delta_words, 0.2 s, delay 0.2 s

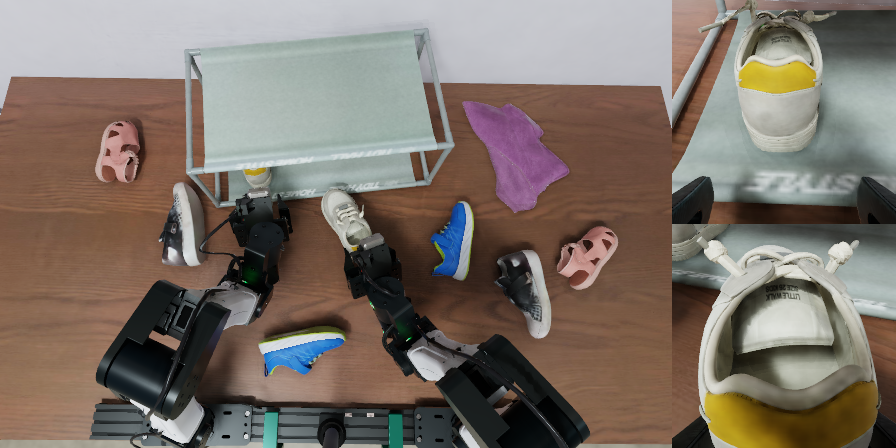R 57 791 184, -32 42 85, 93 -1 36, 57. L -149 801 284, -13 40 91, 99 1 14, 71. Camera 848, 1 96 28, 100 -1 0

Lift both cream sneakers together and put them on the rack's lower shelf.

R right 0 close 7 L right 28 up 30 near 135 tipnear 11 cw 32 tipleft 6 open 7
